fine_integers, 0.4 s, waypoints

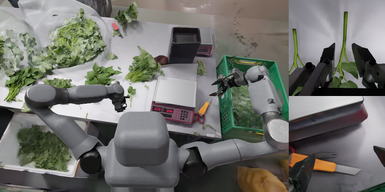R 476 -455 139, 17 47 -87, 94 -35 0, 88. L 401 173 24, 17 4 -98, -20 98 0, 27. Camera -86 -6 1095, 47 1 -88, 2 -100 0
47599,-45464,13886,-22793,-15886,-6089,8820,40073,17290,2396,-2961,29488,285,2707

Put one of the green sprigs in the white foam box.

47556,-45497,13830,-22802,-15876,-6092,8820,40048,17377,2285,-3077,29545,317,1387
